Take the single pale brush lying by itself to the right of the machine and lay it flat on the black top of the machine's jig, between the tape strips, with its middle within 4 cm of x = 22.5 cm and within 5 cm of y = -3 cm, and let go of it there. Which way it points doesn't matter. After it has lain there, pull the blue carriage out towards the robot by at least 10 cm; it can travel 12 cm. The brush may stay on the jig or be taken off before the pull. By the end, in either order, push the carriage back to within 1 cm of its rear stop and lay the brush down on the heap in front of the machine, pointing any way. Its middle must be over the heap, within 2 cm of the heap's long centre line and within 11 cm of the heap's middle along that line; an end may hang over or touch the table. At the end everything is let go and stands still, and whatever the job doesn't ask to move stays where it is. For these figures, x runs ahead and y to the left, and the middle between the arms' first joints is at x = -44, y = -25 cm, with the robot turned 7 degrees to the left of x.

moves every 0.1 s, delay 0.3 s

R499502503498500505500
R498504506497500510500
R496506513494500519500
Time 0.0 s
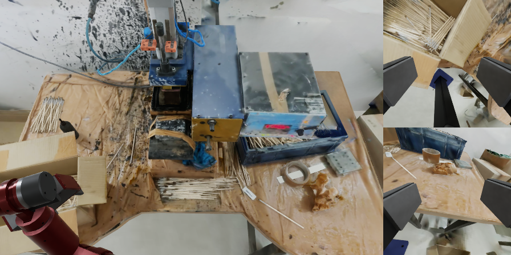C559 R624720263503539592596473508078e619686131 L410683300501596528576482562077e435672260

R495509517491501526500e567507531
R492508522487501529495e574505546
R491511524482502532495
R488506526480506530494
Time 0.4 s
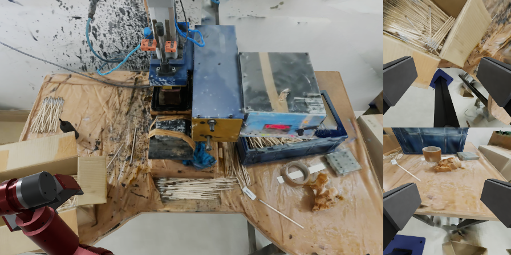C559 R623723266495545589600498507078e633688137 L410683300501596528576482562077e435672260

R488504526477509527495
R484499526476514523495
R483496526475519519500
R478492525476523516495
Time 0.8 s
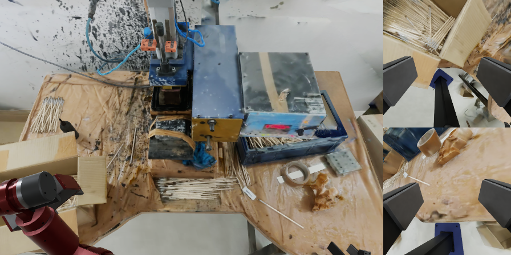C559 R619730275476562574589545491072e656692159 L410683300501596528576482562077e435672260

R477491523476525512495
R474491521477528509495
R474491519478530507500
R473492517480531505495
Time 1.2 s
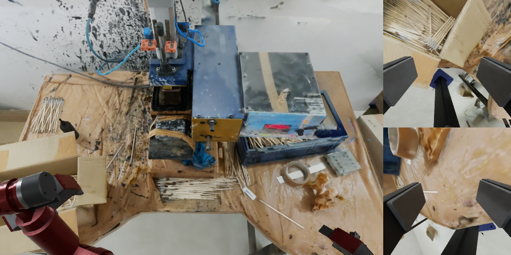C559 R612731283477582553563554444066e654701190 L410683300501596528576482562077e435672260

R473494516481532504500
R472497514482533503495
R473500513483534501500
R474502512485532500495
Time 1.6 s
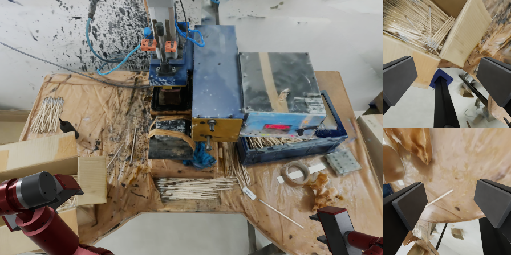C559 R604729290488594531521533408061e635703219 L410683300501596528576482562077e435672260

R476503510487531500500
R481503508491526499500
R484503506494521499500e472489511
R489503504496514499500
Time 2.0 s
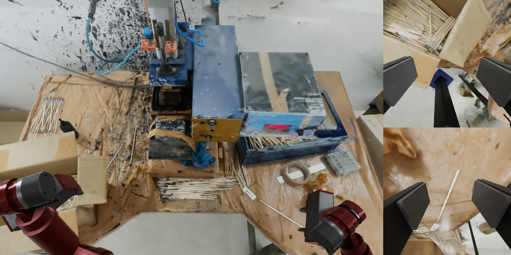C559 R594731295497599510470509405055e616697235 L410683300501596528576482562077e435672260

R491502502497509500500
R496500502498505500500
hold
hold
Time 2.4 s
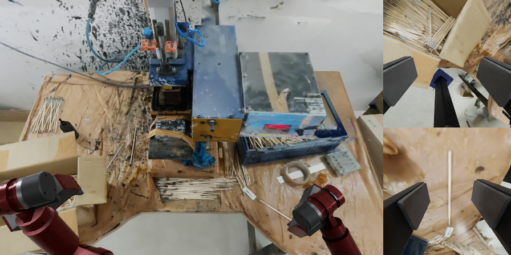C559 R589732297500600501444501417055e607693240 L410683300501596528576482562077e435672260

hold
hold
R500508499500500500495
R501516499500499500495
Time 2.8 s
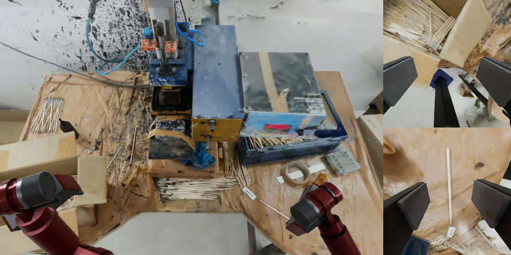C559 R588732298500600500442500419055e606692241 L410683300501596528576482562077e435672260

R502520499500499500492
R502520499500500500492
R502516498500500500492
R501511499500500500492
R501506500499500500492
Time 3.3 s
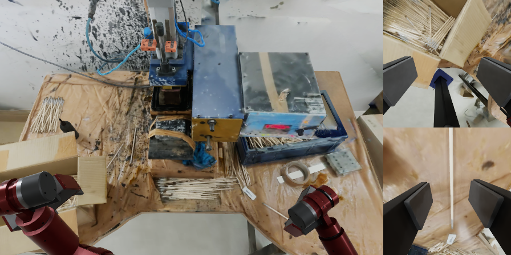C559 R588739298500600501442500418045e607694239 L410683300501596528576482562077e435672260

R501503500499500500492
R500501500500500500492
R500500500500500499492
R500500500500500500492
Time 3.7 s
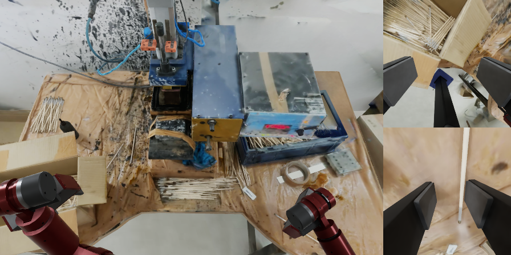C559 R588742297500600500442500418035e607695238 L410683300501596528576482562077e435672260

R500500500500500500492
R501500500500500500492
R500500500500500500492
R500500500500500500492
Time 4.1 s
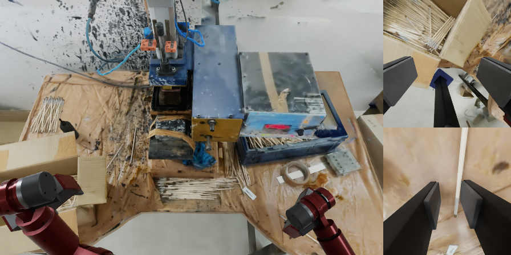C559 R588742297500600500442500418024e607695238 L410683300501596528576482562077e435672260

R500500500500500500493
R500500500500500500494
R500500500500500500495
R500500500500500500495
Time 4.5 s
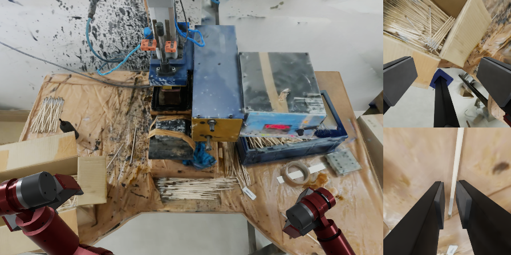C559 R588742297500600500442500418013e607695238 L410683300501596528576482562077e435672260

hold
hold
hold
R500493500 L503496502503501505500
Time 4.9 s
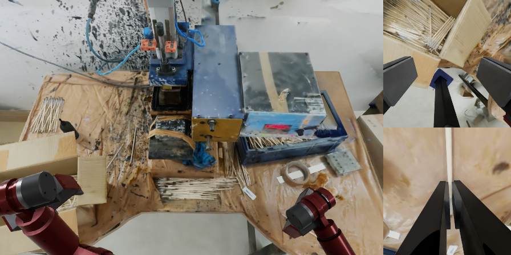C559 R588742297500600500442500418004e607695238 L410683300501596528576482562077e435672259

R500486500500500500506 L507493503505502510500
R499478501 L515487506509504518495
R498472501 L521482509514505525495e526518481
R488471505504499501500 L535483512520507527491e526531469
R478473508507497501500 L546485514524508527492
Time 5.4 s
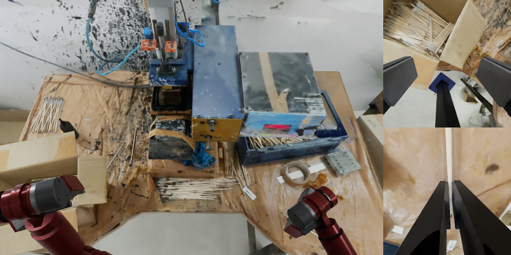C559 R589738297500600500442500418004e606694239 L411680302490594534579487559076e438675257

R464475511511496502500 L553500515526507515490
R454476515514495503500 L558513516526507502492
R449479515515493505500 L558523513521506490491e489538457
R448480515515493506500 L556529511518506483493e487532459
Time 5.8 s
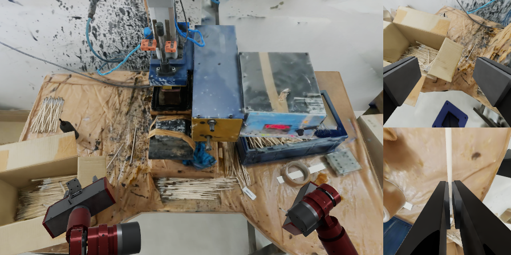C559 R582727300499600507444506417004e603691241 L427672308464567565586498551065e444688245

R447483515514493507500e478499491 L555527510515507480492
R447485516514492509500e480500491 L555528508510508478493
R446487515511490511500 L557523507506510477492
R447488516509488512500 L558519505502512477494
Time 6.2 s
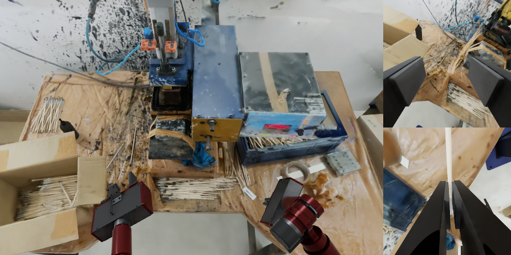C559 R561718308490595530451521415004e595690240 L452680314481546586586466537053e441703227

R452489515506488512500 L556513504498513479493
R457490514503488512500 L554508503496514481494
R465490512502490510500 L545502502495512485494
R472492509501492508500 L535500501495510488500
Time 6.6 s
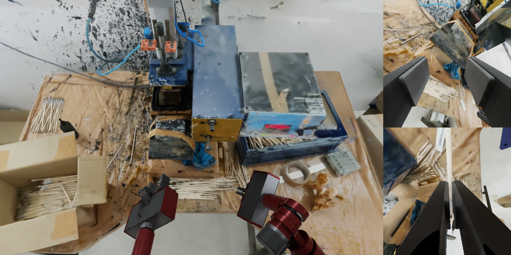C559 R538712316469586541461528413004e589689239 L478688316512542590573435521043e440707218

R480494507500494506500 L525498502497508492500
R488496505500496504500 L515500501497505495500
R494498502e505497505 L507499501499502497500
Re505499503 Le497500504
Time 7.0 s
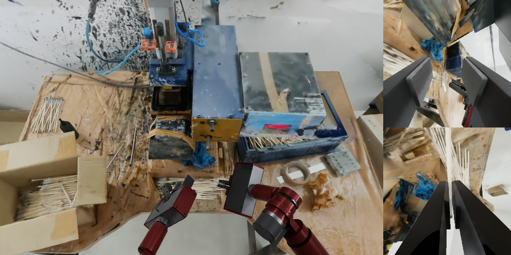C559 R524709321452579538470526408004e587685242 L496689316536544583561422515037e443706218

R502500501 Le496500504
hold
hold
hold
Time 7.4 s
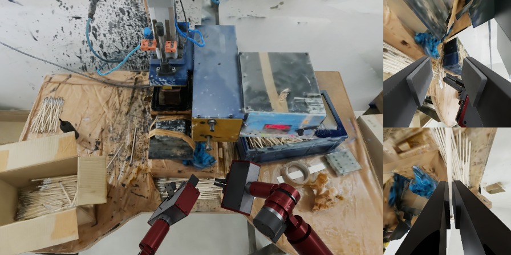C559 R521708321449577537472525407004e588684244 L499689317540543581558420514037e443705219

R499495500499500506500
R498491500499500511500
R498485500496499521500
R497479500493498529500
R501476501487498532500
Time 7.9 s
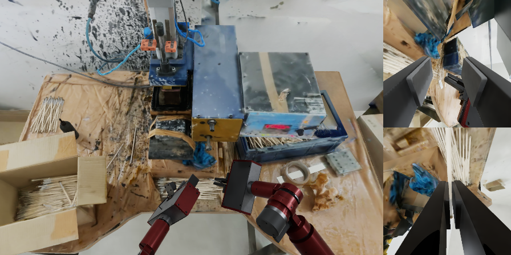C559 R521706322444574537470523407004e589685243 L499689317540543581558420514037e443705220

R502475500481497534500
R507479501474499530500
R511485500469500525500
R515491500465502519500
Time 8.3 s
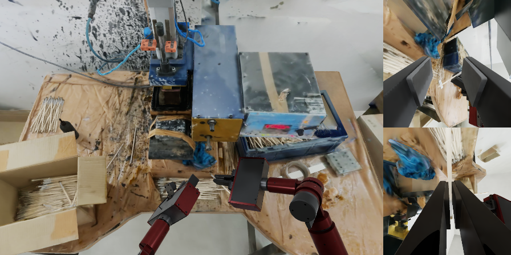C559 R519696321412542523471490405004e595688243 L499689317540543581558420514037e443705220

R518497499462503514500
R520502499461505509500
R521506499461506505500
R521510498461507502500
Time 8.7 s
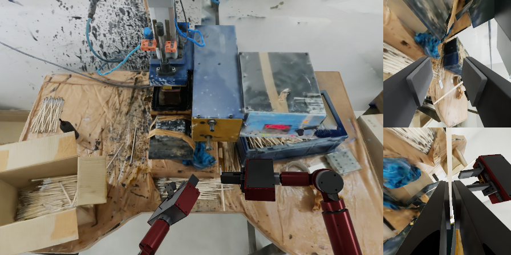C559 R524692320403522510479442422003e599687246 L499689317540543581558420514037e443705220

R522512498461508499500
R521514498462510498500
R520515499462511497500
R519517498462511495500
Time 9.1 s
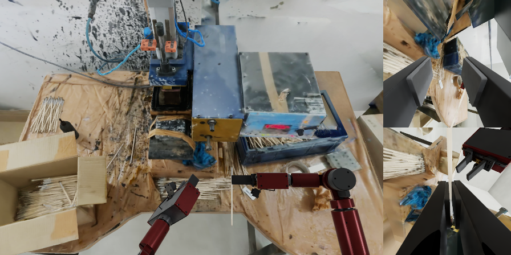C559 R533694319402519508480406472003e604688246 L499689317540543581558420514037e443705220

R519517498462512494500
R516517498463514493500
R514517499464515492500
R511517499466516491500
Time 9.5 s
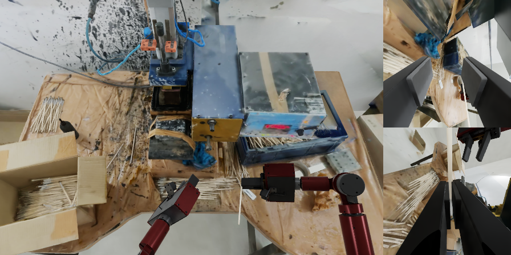C559 R542702317405530511477412541003e607691244 L499689317540543581558420514037e443705220

R508517500466517489500
R500515501469520487500
R494513503472523485500
R479510504480525484500
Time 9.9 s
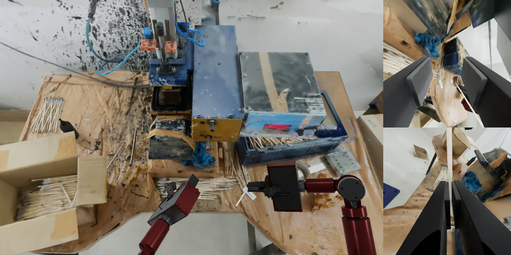C559 R547708317412546512483445582003e606692243 L499689317540543581558420514037e443705220

R466505506488525482500
R462500504498519486500
R463496505505514489500
R472498502504509493500
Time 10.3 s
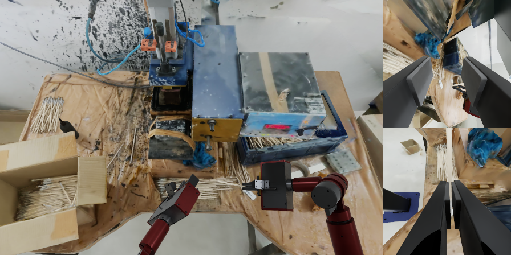C559 R543714320432570521511482598003e599690243 L499689317540543581558420514037e443705220

R480498500503505497500e494498497
R491499500502503499500e502500500
hold
hold
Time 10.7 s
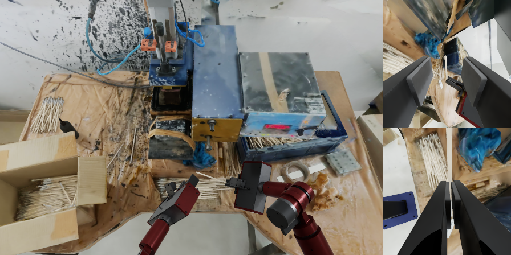C559 R529713322448577536528476593003e587688240 L499689317540543581558420514037e443705220

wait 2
L504506502
L509512504499500498500
L513519509498501497495
L517524513499501497495
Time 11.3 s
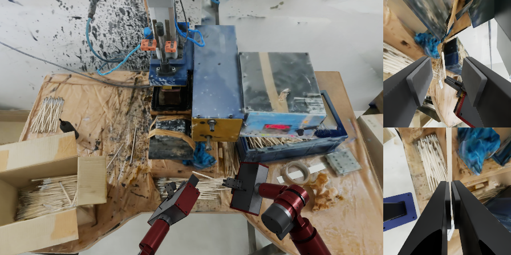C559 R529713322449577537529475592003e588688240 L499690317540543581558420514037e443705220

L514519517499500498491
L510514519499500500491e494496517
L507507516500500500491e492496518
L504505512501500501491
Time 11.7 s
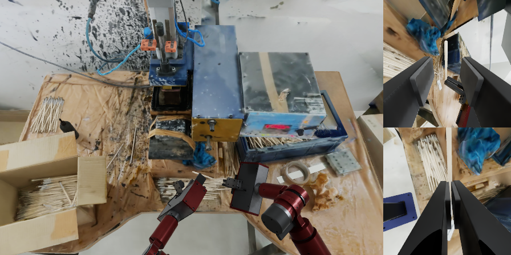C559 R529713322449577537529475592002e588688240 L506699322543543579555418515028e442705221

L503503506501500500491
L501500502500500500491
L500500500500500500493
L500499500500500500494
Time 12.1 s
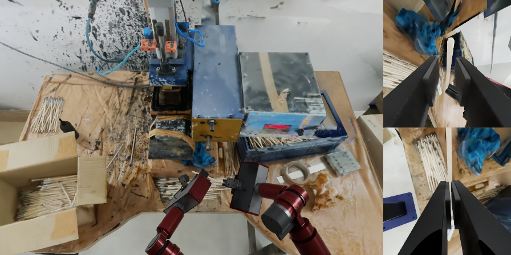C559 R529713322449577537529475592002e588688240 L508701327543543580555418515018e441704225

L499500500500500500495
L500500500500500500495
hold
hold
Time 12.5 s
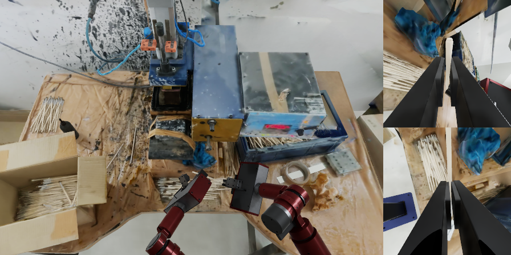C559 R529713322449577537529475592002e588688240 L508701327543543580555418515005e441704225

hold
R500500499500500500517
R500500499500500500517 L500500500500500500506
R504494497500500500510 L493496501
R509487495 L487491502e488501508
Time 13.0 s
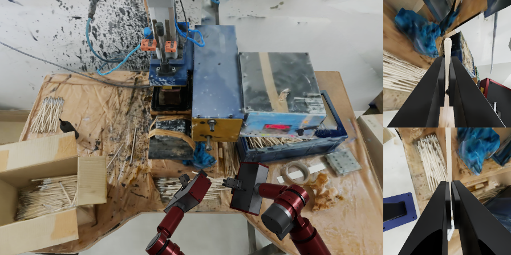C559 R529713322449577537529475592014e588688240 L508701327543543580555418515003e441704225

R518477490500500500511e512502504 L475484502502493494500e489506497
R525470485500500500510e515502505 L464479502505487489500
R539472484501500500511 L455479502506488484500
R548474482501500500508 L449476504507490481500
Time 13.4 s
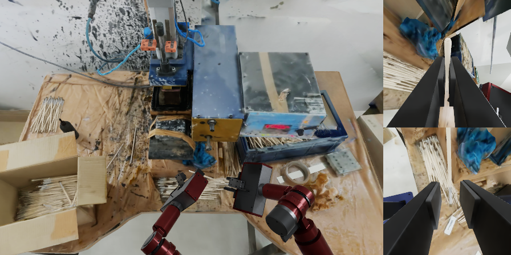C559 R531709320449578537528475593027e589688240 L504698328542542581553417516003e439705225

R549480483500500500507 L447478510505500486500
R547484484500500500505 L448479516504511491500
R540487487501501500505e508504499 L447476524502516496500
R532489490e504502500 L448478528499519500500
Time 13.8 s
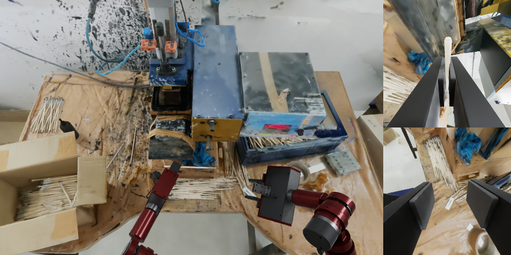C559 R551697311449578536528475593045e597691241 L483687331540524588526405514003e426707222

R520492492 L451479537495516500500
R514495496 L451483545489512500500
R507497498 L467489548483499496500
R502499500 L480495551479487493500
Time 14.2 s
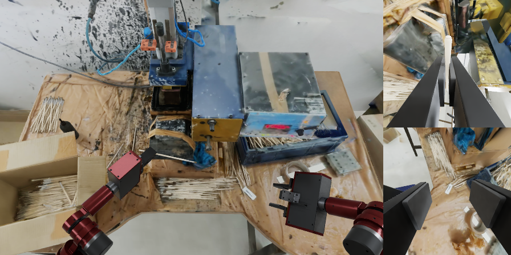C559 R563693306449578537528475593049e601692241 L467679340562522575522403511003e397701237

L500499538482485492500
L507500527486485493500
L508502516491490495500
L506501510495493497500
